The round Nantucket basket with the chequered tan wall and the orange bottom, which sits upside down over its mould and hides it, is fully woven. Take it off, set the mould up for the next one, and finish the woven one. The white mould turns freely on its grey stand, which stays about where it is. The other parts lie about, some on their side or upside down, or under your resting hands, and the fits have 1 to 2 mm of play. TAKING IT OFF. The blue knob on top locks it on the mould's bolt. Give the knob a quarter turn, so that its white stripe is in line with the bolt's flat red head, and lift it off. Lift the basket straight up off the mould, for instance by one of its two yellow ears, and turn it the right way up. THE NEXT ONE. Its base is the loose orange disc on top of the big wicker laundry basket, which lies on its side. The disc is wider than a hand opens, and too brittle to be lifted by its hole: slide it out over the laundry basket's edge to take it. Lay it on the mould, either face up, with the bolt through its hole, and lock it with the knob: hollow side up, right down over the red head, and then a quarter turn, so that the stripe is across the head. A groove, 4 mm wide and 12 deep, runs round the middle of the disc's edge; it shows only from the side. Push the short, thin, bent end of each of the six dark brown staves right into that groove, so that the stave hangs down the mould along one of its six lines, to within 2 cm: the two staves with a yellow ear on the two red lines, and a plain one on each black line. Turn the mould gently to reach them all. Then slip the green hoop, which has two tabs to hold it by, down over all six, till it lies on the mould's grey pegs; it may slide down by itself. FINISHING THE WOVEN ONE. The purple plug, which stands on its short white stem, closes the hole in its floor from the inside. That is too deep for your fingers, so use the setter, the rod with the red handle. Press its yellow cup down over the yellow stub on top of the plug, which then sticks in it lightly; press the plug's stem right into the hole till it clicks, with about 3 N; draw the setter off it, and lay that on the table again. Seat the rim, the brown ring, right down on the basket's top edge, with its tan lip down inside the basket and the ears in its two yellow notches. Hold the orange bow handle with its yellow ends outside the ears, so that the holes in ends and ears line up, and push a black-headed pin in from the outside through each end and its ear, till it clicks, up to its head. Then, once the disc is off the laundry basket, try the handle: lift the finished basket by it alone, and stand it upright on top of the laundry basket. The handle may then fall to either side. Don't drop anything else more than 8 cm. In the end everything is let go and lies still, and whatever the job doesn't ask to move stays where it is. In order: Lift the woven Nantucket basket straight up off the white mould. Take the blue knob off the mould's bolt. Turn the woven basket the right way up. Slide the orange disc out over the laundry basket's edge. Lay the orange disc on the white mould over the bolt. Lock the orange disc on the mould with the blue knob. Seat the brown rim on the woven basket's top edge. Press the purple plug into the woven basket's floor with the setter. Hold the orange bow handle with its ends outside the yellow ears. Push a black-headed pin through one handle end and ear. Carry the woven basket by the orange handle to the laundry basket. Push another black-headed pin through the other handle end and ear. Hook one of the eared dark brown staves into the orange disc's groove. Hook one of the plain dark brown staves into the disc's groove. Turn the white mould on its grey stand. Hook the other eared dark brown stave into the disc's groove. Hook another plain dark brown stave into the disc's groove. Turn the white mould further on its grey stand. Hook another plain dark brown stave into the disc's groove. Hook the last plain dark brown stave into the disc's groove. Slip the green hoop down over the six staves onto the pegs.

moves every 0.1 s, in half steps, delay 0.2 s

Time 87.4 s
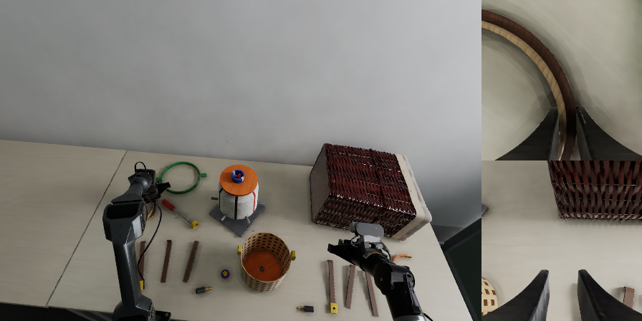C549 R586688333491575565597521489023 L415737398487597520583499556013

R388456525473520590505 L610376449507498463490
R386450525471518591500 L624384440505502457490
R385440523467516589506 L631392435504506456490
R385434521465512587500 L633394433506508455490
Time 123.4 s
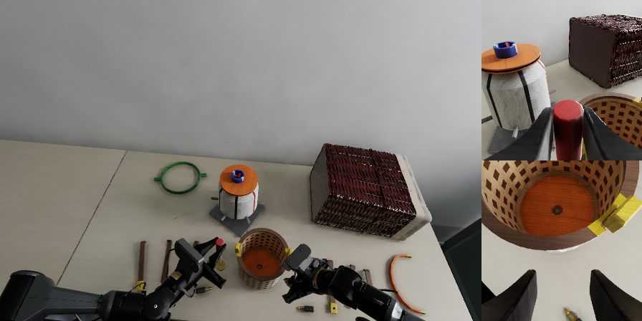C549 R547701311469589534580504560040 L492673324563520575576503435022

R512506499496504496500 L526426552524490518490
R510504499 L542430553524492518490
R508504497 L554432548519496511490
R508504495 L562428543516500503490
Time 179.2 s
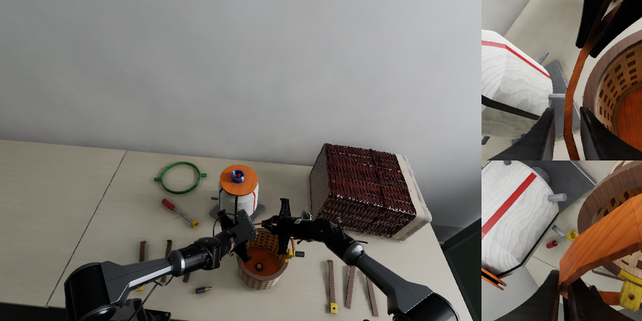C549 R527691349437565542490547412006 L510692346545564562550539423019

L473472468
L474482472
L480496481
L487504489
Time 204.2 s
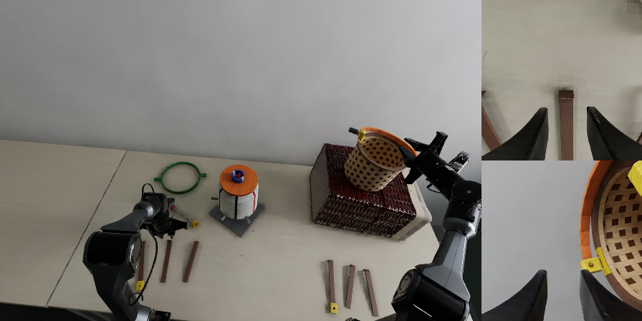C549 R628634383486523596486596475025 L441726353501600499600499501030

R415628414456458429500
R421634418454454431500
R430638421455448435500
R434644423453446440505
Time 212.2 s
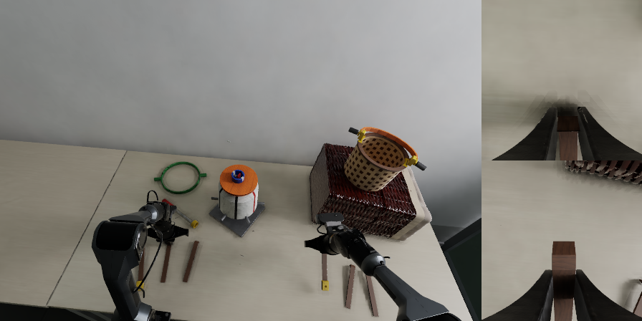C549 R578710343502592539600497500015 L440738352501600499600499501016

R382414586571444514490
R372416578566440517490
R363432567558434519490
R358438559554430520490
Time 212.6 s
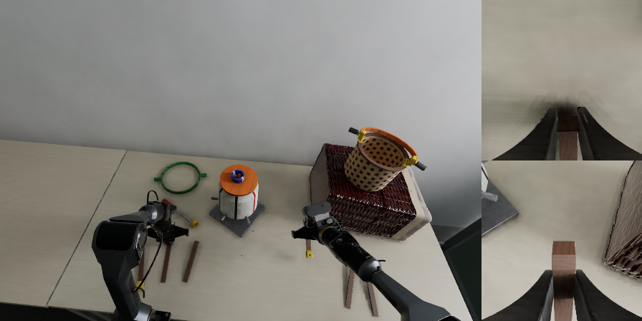C549 R562698358483569571597497525015 L440738352501600499600499501016

R361456547542422527490
R372472536534420529490
R403490522520430530490
R427500514512440527490
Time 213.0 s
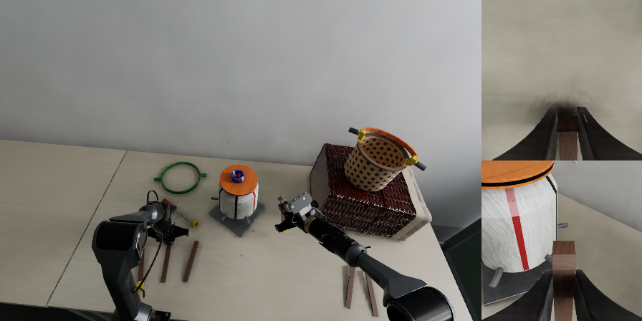C549 R541691368449545573580496559015 L440738352501600499600499501016

R447496512506462522490
R457492513503478514490
R469488513503490508490
R477488510502494506490
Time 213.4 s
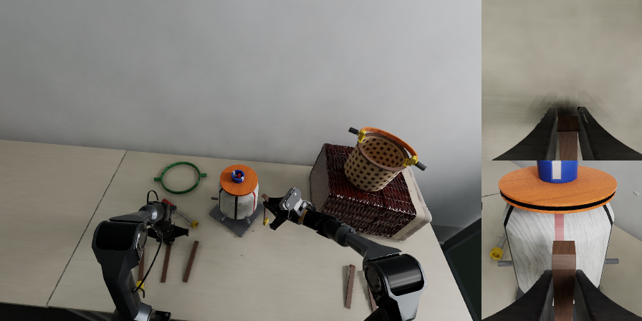C549 R529693372424534556560501580015 L440738352501600499600499501016

R484488501502496506490
R490490499
R492488497
R492488497
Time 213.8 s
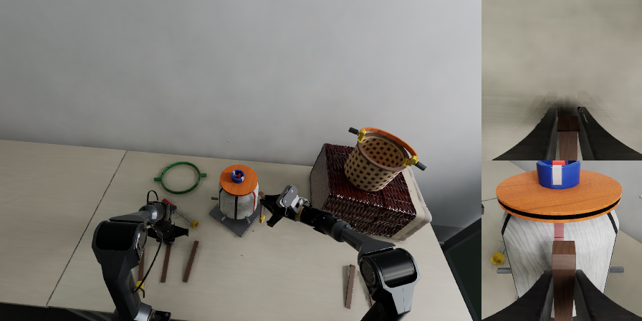C549 R527693374423532555558502581015 L440738352501600499600499501016

R492486497
R494486496
R496488498
R498490500
R498494500
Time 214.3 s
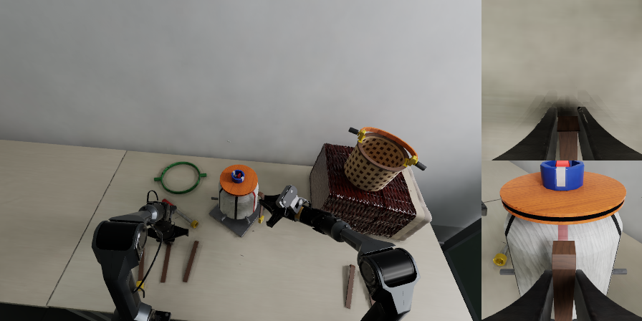C549 R526692374422532554557502582015 L440738352501600499600499501016

R500496502
hold
hold
hold
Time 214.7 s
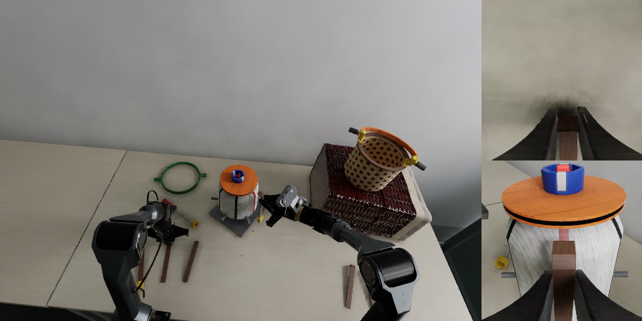C549 R526692374422530554557503582015 L440738352501600499600499501016

hold
R498500502
R496500502
R490498505
R489498507
R489502509
R493506509
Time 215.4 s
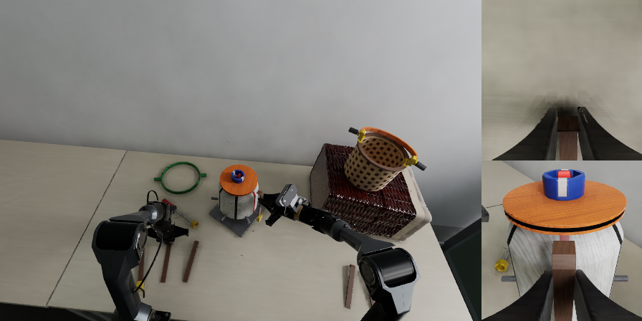C549 R525690374421529554557502582015 L440738352501600499600499501016

R495510508
R498510506494502498490
R500510506494502498490
R500512504
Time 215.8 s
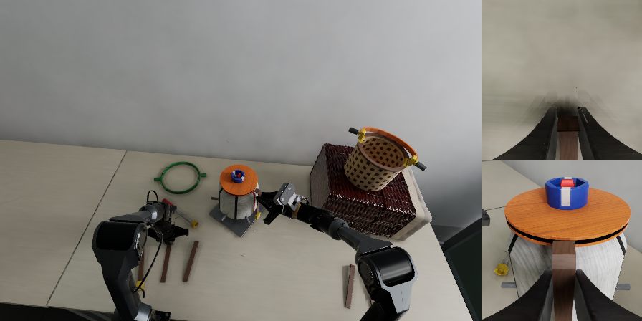C549 R523689375421528554556501583015 L440738352501600499600499501016

R502514502
R502516502
R502514502
R502512500
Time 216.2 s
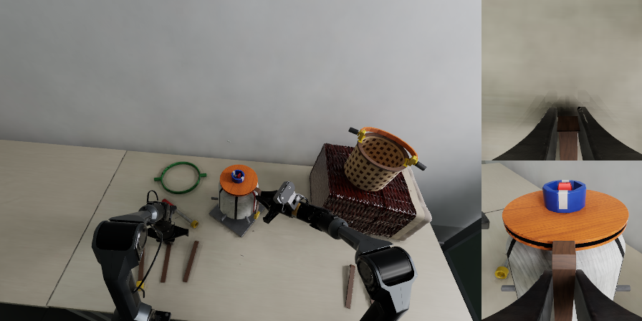C549 R523689375421528554557503582015 L440738352501600499600499501016

R500508500
hold
hold
hold
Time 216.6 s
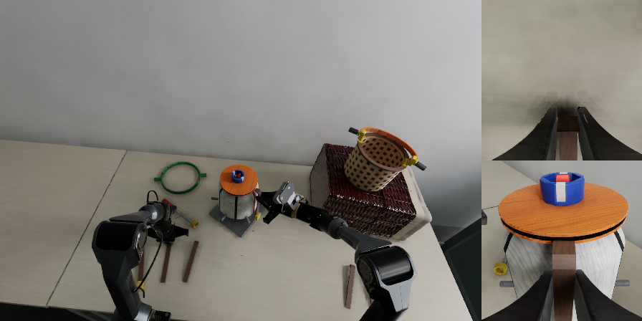C549 R523690376421530554557503582015 L440738352501600499600499501016

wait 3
R498500502
R496500504
R494500504
R491500507
R489500509
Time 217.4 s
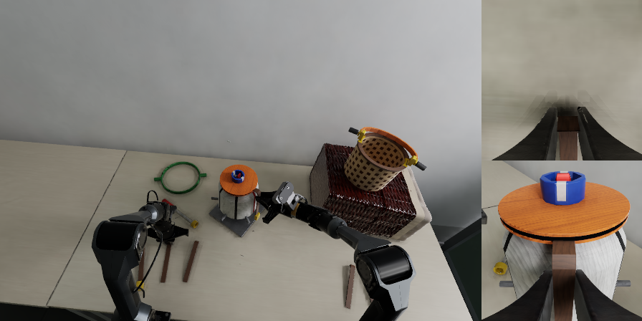C549 R522691376421530554557503582015 L440738352501600499600499501016

R489500511
R489500511
R491500509
R493500507
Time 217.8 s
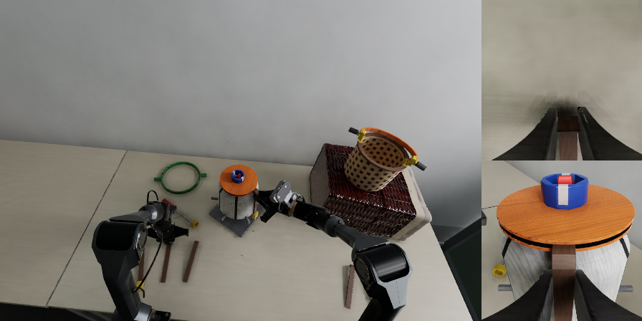C549 R520690377421530553557502582015 L440738352501600499600499501016

R496500504
R496500502
R496500502
R496500502
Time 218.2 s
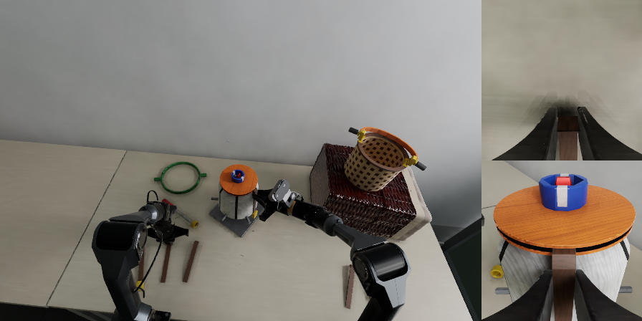C549 R520690378422531554557502582015 L440738352501600499600499501016

R500500500500500500490
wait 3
R500500500500500500514 L500490500
R500500500500500500514 L500480500
R510500495500500500511 L504460504504508504490
R519500488 L509440507510514505490
R538496471502500500500 L522430518527532512490
R553492456504498500500 L536432523537548517490
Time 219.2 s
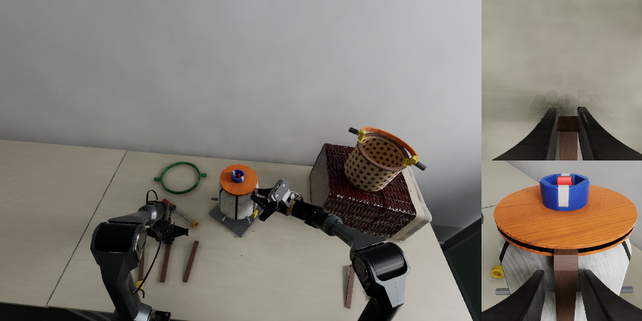C549 R520691378421531553557502582028 L440736352501600500600499500016

R549460434522490494505 L550434526548562518490
R538436417537482489505 L561438529553566516490
R519408390559472483505 L573432532557570512490
R508394373573466480500 L583428532559570509490
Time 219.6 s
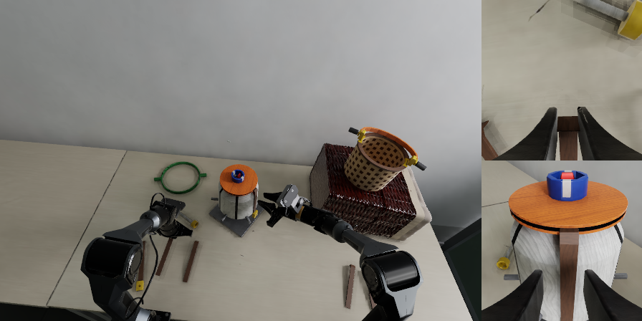C549 R526688371421530553556499583032 L446725355495598521596510474016

R503398357582464477500 L592424525559572505490
R502408349584464477500 L600420518558572501490
R506426343586466475500 L609414507558570495490
R505440341586468475500 L616410499558572493490
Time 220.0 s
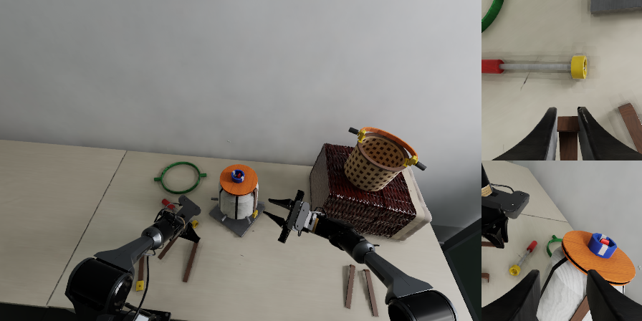C549 R527670351414517547538460583035 L458716360505586550578528445016

R508460345584470477500 L621404484555572490490
R508476349580472478500 L624402472555572488490
R506490379565478483500 L625396454553574486490
R507500411549486486500 L624394440553576486490
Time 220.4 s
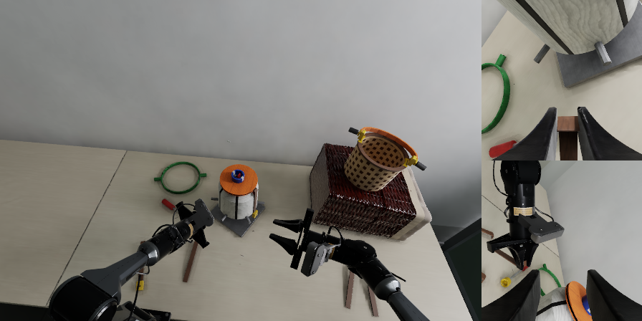C549 R528659325407507537517421558035 L475703360531568567554545429016

R504506452527492492500 L616392423551576484490
R504508476512496495500 L611392409549576482490
R501510488 L602392392549576480490
R501510492 L593394380547576480490
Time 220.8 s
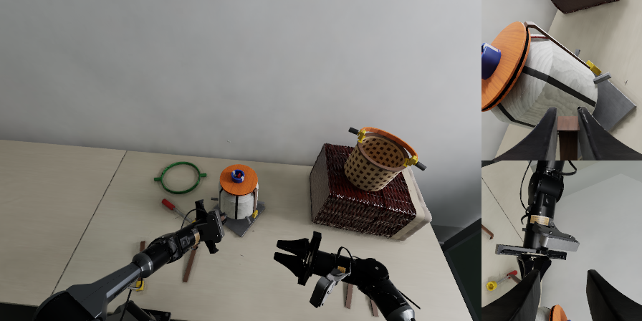C549 R528657312405505531507407537035 L494687352563545563526564428016

R502508494 L576396370547576482490
R504508494 L563398361547576482490
R502506494 L547402358547574484490
R502504496 L535406357547572484490
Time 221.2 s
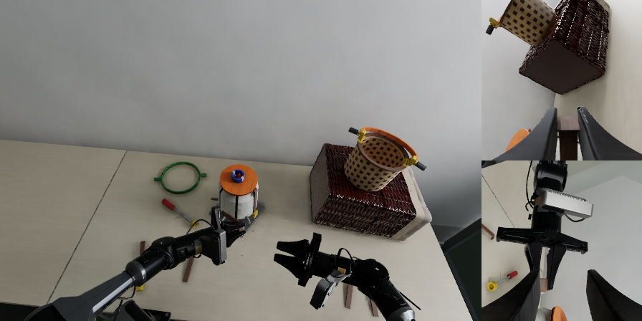C549 R529658312405505530507407536035 L509672334589524539504580440016

L521426384537556489490
L509446409527542492490
L504466448516524495490
L502476472508512495490
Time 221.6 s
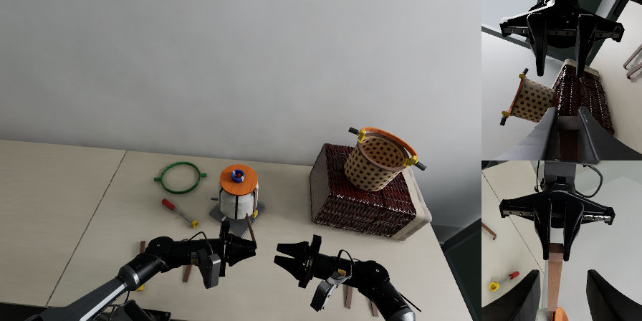C549 R529658311405505530506407536035 L515660315599513508491591460016

L501480486504506496490
L501482492504502496490
L501482492
L501482492
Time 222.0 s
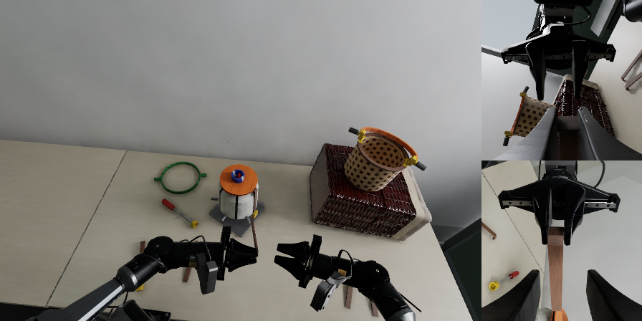C549 R529658311405505530506407536035 L515658311599512502489593464016

L500486496
L500492500
L500496502
hold
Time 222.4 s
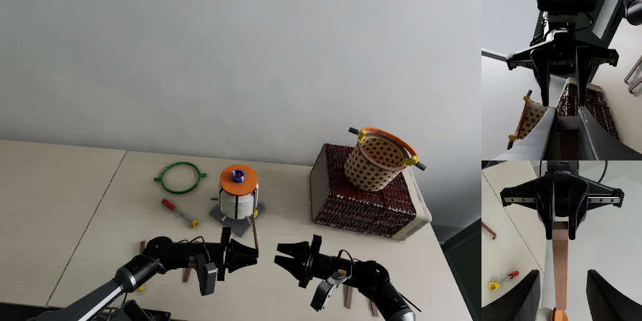C549 R529658311405505530506407536035 L515656309599511501490594466016

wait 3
R494500502
R488500503
R475502508
R463500513502502500500
R461498517502504502495
R464498523502506502495
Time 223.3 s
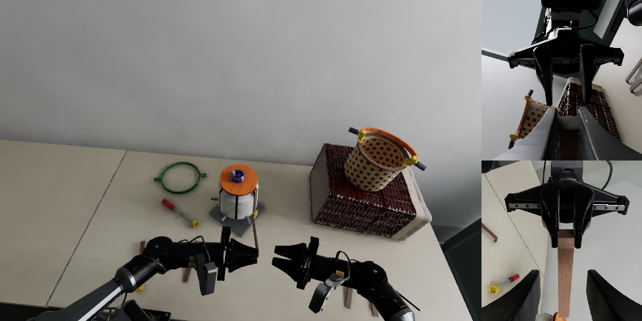C549 R526658309404505528505406534035 L515656310599511501491594466016

R470496522
R479494518
R481492516
R481492514
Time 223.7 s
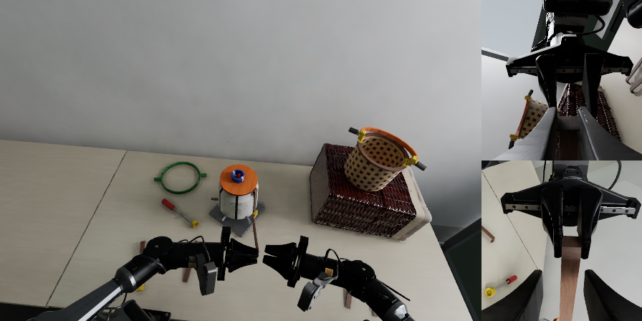C549 R521659311404505529505406533031 L515656310599511501491594466016

R479494514
R481494516
R483494515
R483494513
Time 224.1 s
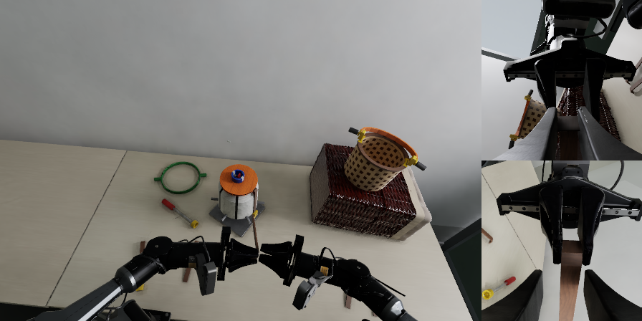C549 R519659312405505529505406533031 L515656310599511501491594466016

R487494511
R491494511
R495494510
R495494508
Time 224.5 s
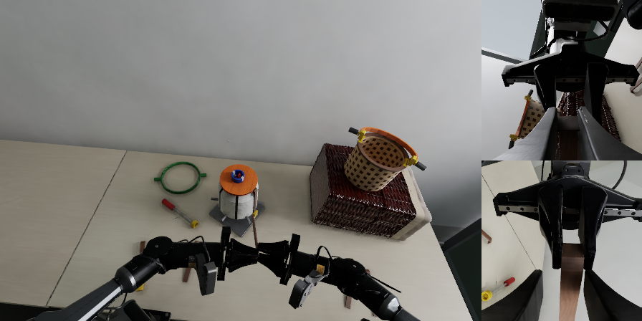C549 R517659312405505530505406533031 L515656310599511501491594466016

R495494508
R495494508
R497496508
R498498504
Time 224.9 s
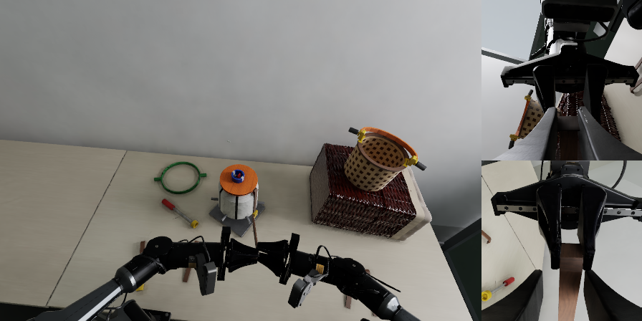C549 R516659313405505530505406533031 L515656310599511501491594466016

hold
hold
hold
hold
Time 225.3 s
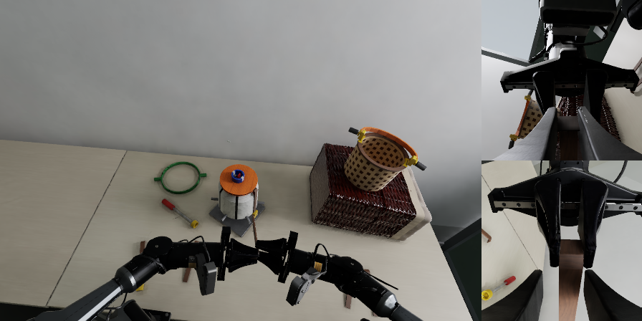C549 R516660314405506530505406534031 L515656310599511501491594466016

hold
R500496500500500500492
R500494502500500500492
R500494502
R502496502
R502500500498500498477
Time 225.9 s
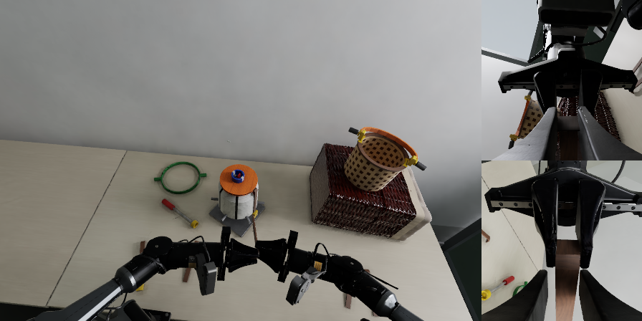C549 R516659314405505531506406534024 L515656310599510501491594466016

R500502498498498498477
R502502500500500498486
R502502500500500498487
R502502500500500498487
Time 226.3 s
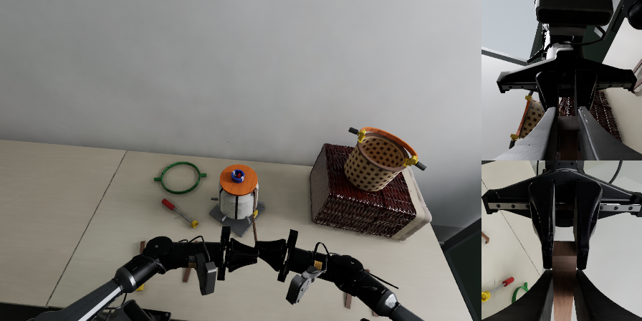C549 R516658314405505530506406535015 L515656310599510502491594466016

hold
hold
hold
hold
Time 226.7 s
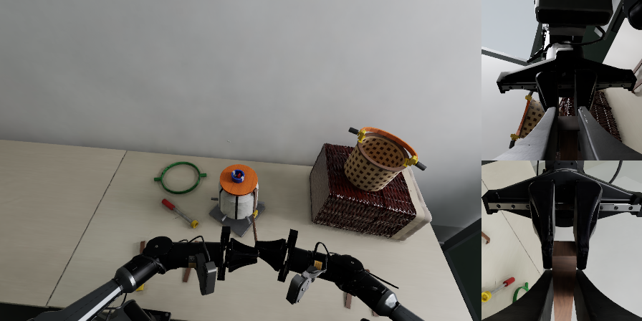C549 R516658314405506530506407535015 L515656310599510502491594466016

L500500500500500500514
L500500500500500500514
L490498501500500500511
L482498501
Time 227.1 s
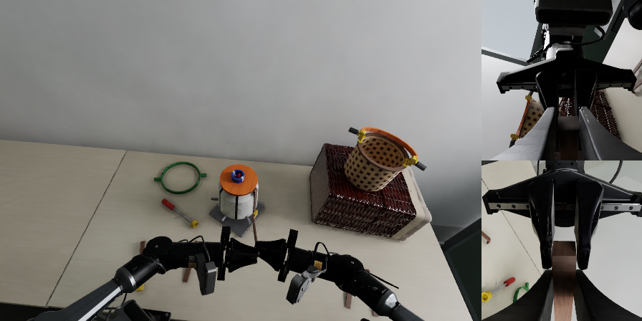C549 R516658314405506530505406535015 L515656310599510502491594466022

L462500505498500500500
L448504506496500502500
L450524530483494507500
L456538552473488510500
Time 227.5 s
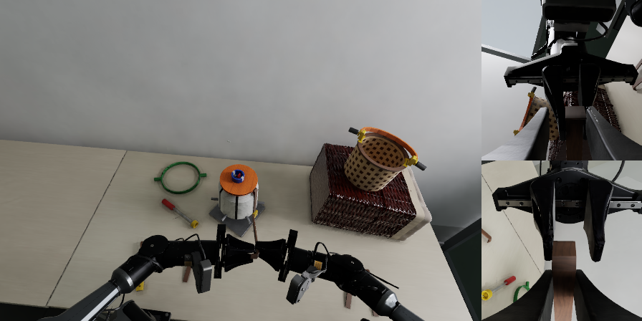C549 R516659314405506530505406535015 L511655311599510503492594466028

L465562587457480513500
L469580611445476514500
L466592627439472513500
L462588629441470511500
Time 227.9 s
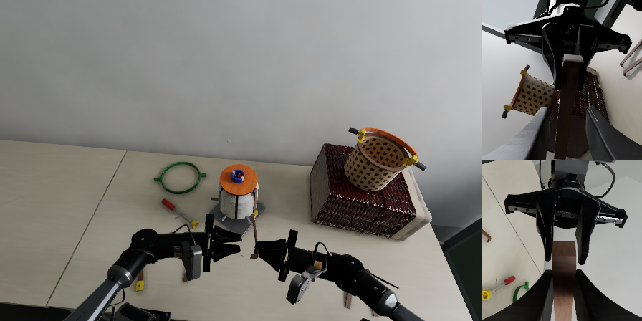C549 R516659314405506530505406534015 L504660321598515510491587452028

L454586626442470507500
L448586625442470505500
L441588621442470505506
L437590617444470502506
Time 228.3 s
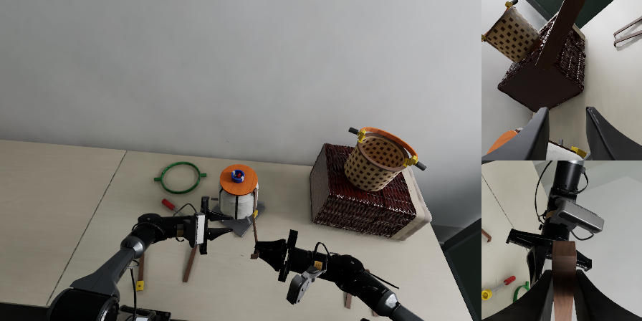C549 R516659314405506530505406534015 L498676343594526520498565424028

L433592616446472500500
L431596614448472500500
L432600610450474498500
L434604606452476498500
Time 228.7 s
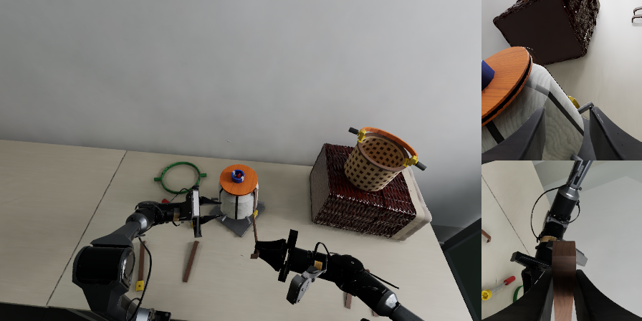C549 R516659314405506530505406535015 L488690362590534526512538408034

L442604599456478498500
L447604590460482497500
L461584567470488498500
L471564544478492498500
